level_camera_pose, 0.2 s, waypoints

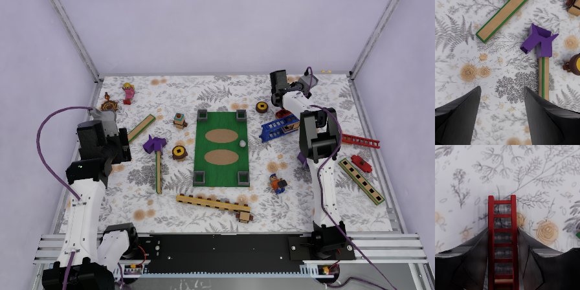R 333 923 746, 72 50 48, 54 1 -84, 31. L -326 772 440, -8 64 76, 99 1 11, 53. Camera 944, -1 86 51, 100 1 0
R583731436572550548554501416031 L419693360492564576599501511053

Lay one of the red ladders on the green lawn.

R583731436572550548554501416000 L419693360491564576599501511053
